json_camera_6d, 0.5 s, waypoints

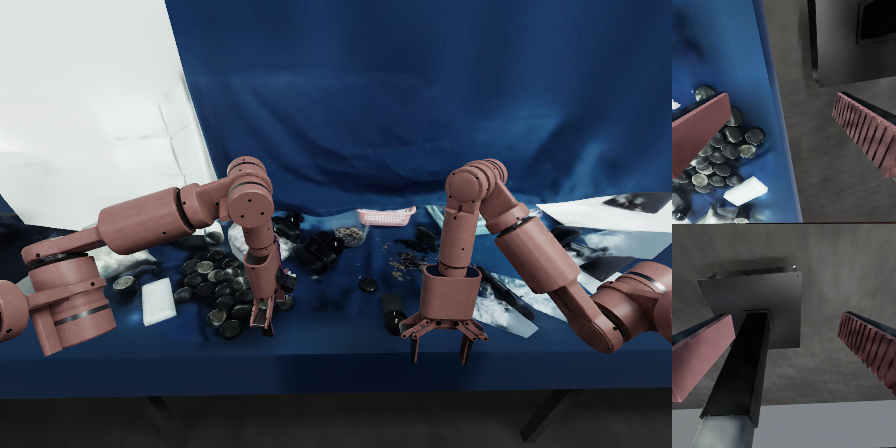R 186 250 585, 0 93 38, 100 2 -4, 81. L -126 192 663, 1 80 60, -15 60 -79, 81. Base. Camera 750, -1 -80 -60
{"right": {"position": [0.186, 0.250, 0.585], "rotation": [0.050, -0.378, 0.924, 0.999, 0.022, -0.045], "gripper": 0.081}, "left": {"position": [-0.126, 0.192, 0.663], "rotation": [0.989, 0.081, -0.122, -0.146, 0.598, -0.788], "gripper": 0.081}, "base": [0.000, 0.000, 0.000]}

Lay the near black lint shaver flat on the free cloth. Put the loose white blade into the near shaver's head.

{"right": {"position": [0.186, 0.250, 0.585], "rotation": [0.050, -0.378, 0.925, 0.999, 0.022, -0.045], "gripper": 0.081}, "left": {"position": [-0.126, 0.192, 0.663], "rotation": [0.989, 0.080, -0.122, -0.146, 0.598, -0.788], "gripper": 0.081}, "base": [0.024, 0.001, 0.001]}
